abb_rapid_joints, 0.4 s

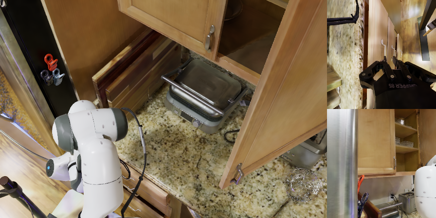R joints 34 45 19 -134 -89 128 59, 293 250 -77, 47 -41 -79, -83 11 -55, 26. Camera -134 -256 1480, 47 25 -85, 48 -88 0
MoveAbsJ [33.7,44.7,19.4,-134.5,-89.3,128.1,58.9], vmax, fine, tool0;
g_MoveTo 26.0;

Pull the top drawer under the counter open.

MoveAbsJ [33.3,48.0,16.4,-131.9,-93.3,129.0,60.0], vmax, fine, tool0;
g_MoveTo 26.5;
